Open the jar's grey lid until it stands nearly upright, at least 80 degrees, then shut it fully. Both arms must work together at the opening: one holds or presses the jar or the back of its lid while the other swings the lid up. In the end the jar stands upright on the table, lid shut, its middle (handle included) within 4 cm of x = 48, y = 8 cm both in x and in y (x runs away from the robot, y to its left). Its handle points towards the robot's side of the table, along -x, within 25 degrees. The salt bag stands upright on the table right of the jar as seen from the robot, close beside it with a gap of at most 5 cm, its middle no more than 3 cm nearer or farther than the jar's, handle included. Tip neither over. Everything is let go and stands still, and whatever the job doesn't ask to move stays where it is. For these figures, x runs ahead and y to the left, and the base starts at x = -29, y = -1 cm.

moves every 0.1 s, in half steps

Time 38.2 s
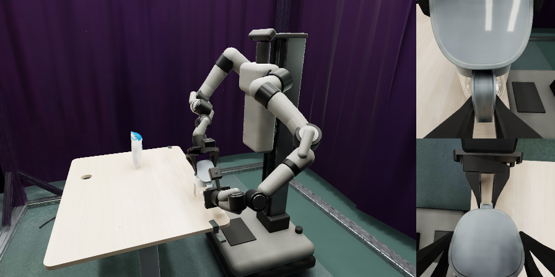C520 R497619484519586454408500461076e489569589 L500639478467535588593500536021e585578467

R512492477 L501504503
R511498480 L501504503
R510500482504500501500 L502504501
R510502482 L502504501
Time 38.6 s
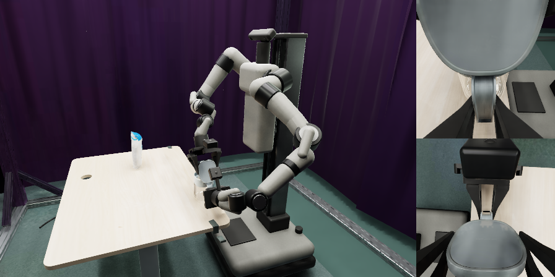C520 R498618480519587455408500461076e490568584 L500639478467535588593500536021e585578467

R510502484503500503500
R508502490
R508504488501498503500
R509504486504498501500
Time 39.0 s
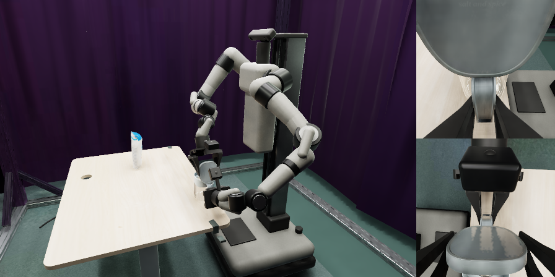C520 R499619478518588457408500461076e490568581 L500639478467535588593500536021e585578467

R508504488
R506502494
R504502499
hold
